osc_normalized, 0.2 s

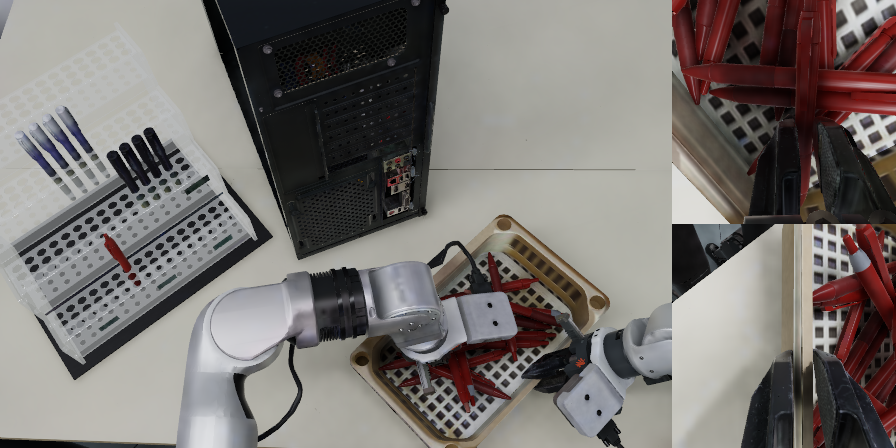R 222 -161 75, -6 65 -76, 61 62 48, 9. L 250 -50 80, 6 -19 -98, -97 -23 -2, 9. Camera 20 3 868, 45 8 -89, 5 -100 -7

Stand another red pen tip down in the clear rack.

[-0.003, -0.001, -0.003, 0.000, 0.000, 0.000, 1.00, 0.002, -0.001, -0.001, 0.000, 0.000, 0.000, 1.00]
